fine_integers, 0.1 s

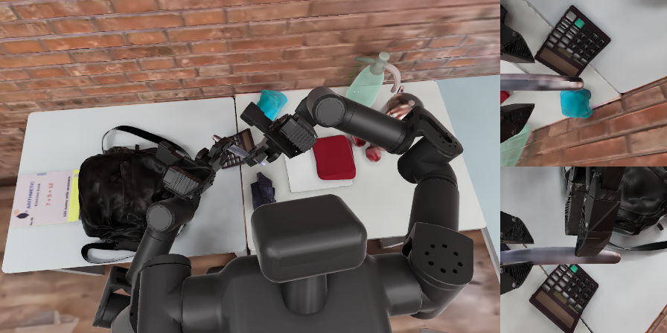R 392 42 195, 13 45 -89, 80 -57 -17, 22. L 417 114 205, 61 -43 -67, 55 -39 74, 50. Camera 22 79 1102, 35 -3 -94, -9 -100 0
39246,4247,19512,-24690,-12073,-4552,2184,41710,11401,20525,20918,10834,4837,5032

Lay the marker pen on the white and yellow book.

39246,4257,19529,-24698,-12064,-4557,0,42311,11018,19827,20930,10844,4814,5044
